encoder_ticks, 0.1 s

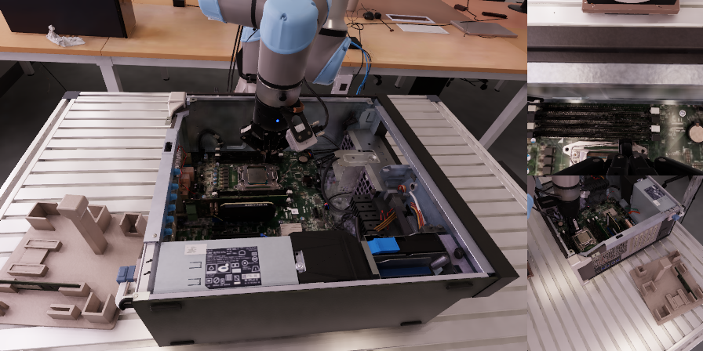R joints 64 -103 144 -123 -94 -25, 283 -9 36, -16 0 -99, -1 100 0, 0. Camera 756 -92 474, -68 11 -72, 9 99 7
2781,880,3690,646,977,1758,0

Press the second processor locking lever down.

2838,818,3706,584,1026,1811,0
